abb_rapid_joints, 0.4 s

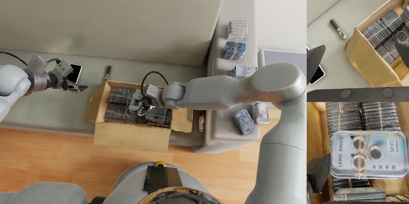R joints -155 -78 78 89 85 -12 0, 417 147 141, 11 57 -81, 98 -18 1, 92. L joints 36 3 12 -105 -61 30 31, 448 380 306, 43 -37 -82, -65 -76 1, 97. Camera 116 33 1101, 31 3 -95, 10 -100 0
T_ROB_R: MoveAbsJ [-154.5,-78.1,78.0,88.8,85.1,-11.6,-0.3], vmax, fine, tool0;
T_ROB_R: g_MoveTo 91.5;
T_ROB_L: MoveAbsJ [35.7,3.0,11.7,-105.3,-61.3,30.1,30.7], vmax, fine, tool0;
T_ROB_L: g_MoveTo 97.0;

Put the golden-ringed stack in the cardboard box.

T_ROB_R: MoveAbsJ [-159.5,-80.6,76.6,83.0,83.0,-8.9,-1.5], vmax, fine, tool0;
T_ROB_R: g_MoveTo 51.3;
T_ROB_L: g_MoveTo 97.4;
